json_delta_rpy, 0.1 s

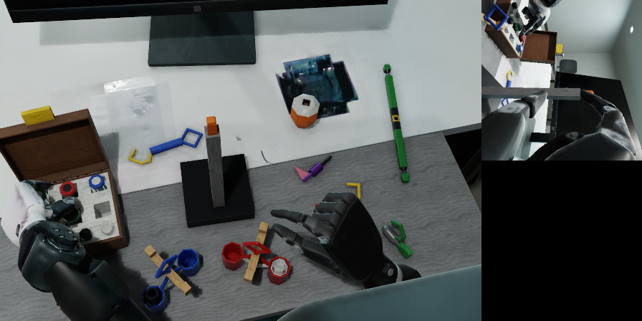R 346 -18 234, 59 80 -8, 7 5 100, 36, tips 3 86 174, 5 145 186, -7 91 119, -27 92 121, -46 95 119. L 537 308 64, 54 -45 -71, 65 76 1, 42, tips 14 98 165, 16 163 170, 22 103 108, 41 105 108, 58 110 104. Camera 107 80 868, 47 -10 -88, -20 -98 0

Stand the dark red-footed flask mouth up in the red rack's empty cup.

{"right": {"position": {"x": -7.6, "y": 3.8, "z": 0.3}, "rotation": {"roll": 2.4, "pitch": -3.1, "yaw": -0.6}, "grip": 0.36}, "left": {"position": {"x": 2.3, "y": -3.1, "z": -2.1}, "rotation": {"roll": 0.0, "pitch": -0.1, "yaw": -0.2}}}
